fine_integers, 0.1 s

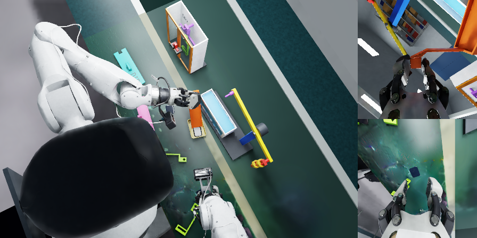R 269 -162 107, 9 24 -97, 95 -32 0, 50. L 387 172 263, 88 -44 -20, 22 73 -65, 28. Camera 187 -75 1213, 10 21 -97, 90 -45 0
26948,-16168,10667,-24201,-17340,-3174,4976,38665,17244,26273,-2401,18349,-8440,2791

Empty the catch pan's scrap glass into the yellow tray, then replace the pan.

26939,-16166,10665,-24202,-17339,-3171,4910,38647,17188,26399,-2389,18330,-8411,0
